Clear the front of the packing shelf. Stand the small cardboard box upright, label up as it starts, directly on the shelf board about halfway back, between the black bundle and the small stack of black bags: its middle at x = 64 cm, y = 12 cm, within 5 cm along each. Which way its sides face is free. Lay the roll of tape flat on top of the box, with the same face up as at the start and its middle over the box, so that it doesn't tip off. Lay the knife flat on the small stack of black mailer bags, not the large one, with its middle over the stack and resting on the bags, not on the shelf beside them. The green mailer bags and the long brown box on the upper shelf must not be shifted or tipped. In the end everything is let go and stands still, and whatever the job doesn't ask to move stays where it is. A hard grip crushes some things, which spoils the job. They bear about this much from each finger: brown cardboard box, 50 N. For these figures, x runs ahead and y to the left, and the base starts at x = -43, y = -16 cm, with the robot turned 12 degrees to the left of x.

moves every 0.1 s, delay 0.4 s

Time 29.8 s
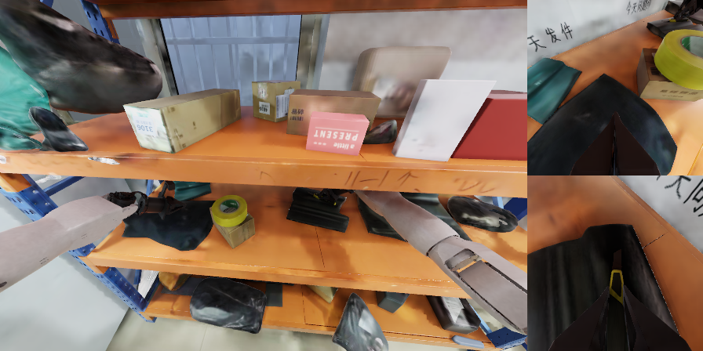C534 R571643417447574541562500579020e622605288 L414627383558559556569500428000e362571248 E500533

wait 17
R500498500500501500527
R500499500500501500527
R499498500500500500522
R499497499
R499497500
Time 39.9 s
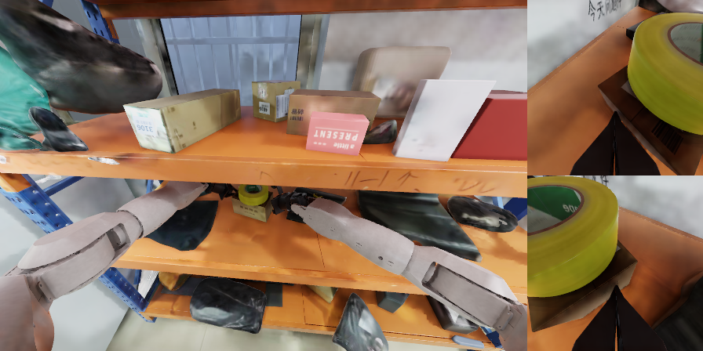C534 R509640401456560567584501555000e612610291 L466639418572560535543501410000e403585295 E500533

R485489498501497503500e497495505 L523493491499505496500
R486487499501497503500 L523493491499506496500
R485489498501497503500 L523493490499506496500
R485489498501498503500 L523493490499506496500
R485489498501498503500 L523493491499505496500
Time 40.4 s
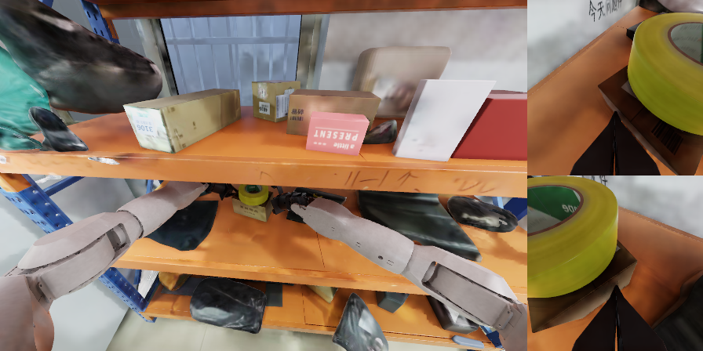C534 R509640401456560567584500554000e612610291 L466639418572560535543501410000e403585295 E500533

R489494498501498503500 L517497492499505496500
R492498498501499502500 L512501493499504497500
R500501498501499501500 L502502497499502498500
R508504497500500500500 L493503502500500499500
R520497486500500500514 L481498498500500499514
R529492476500500500507 L470493493499500500507
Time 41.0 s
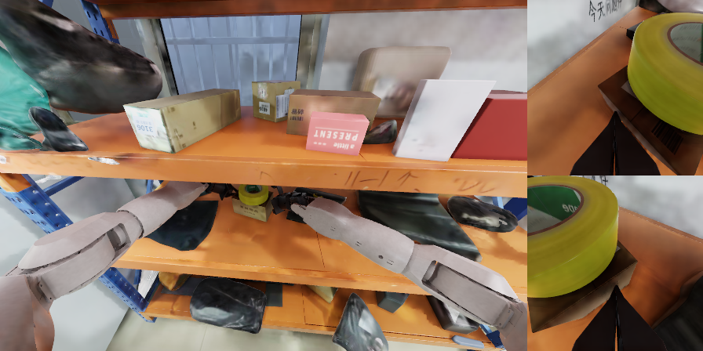C534 R509640401456560567584500555000e612609291 L466639418572560535543501410000e403586295 E500533

R527492459500501499513 L470493478499500500514
R517497472500501499508 L478494476500499500508
R504498461499499500506 L484495466499500499506
R500499474 L491500472e475504476
